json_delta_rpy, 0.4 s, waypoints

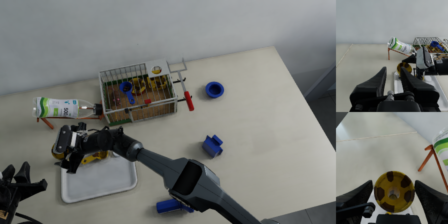R 398 244 108, 22 81 -54, 97 -26 1, 91. L 303 298 259, 89 0 -46, -1 -100 -1, 32. Camera 68 -40 864, 46 -10 -88, -21 -98 0

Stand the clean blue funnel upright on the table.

{"right": {"position": {"x": 0.2, "y": 1.2, "z": 0.1}, "rotation": {"roll": -0.4, "pitch": -0.1, "yaw": 0.0}, "grip": 0.93}, "left": {"position": {"x": 0.1, "y": 0.1, "z": -0.1}}}
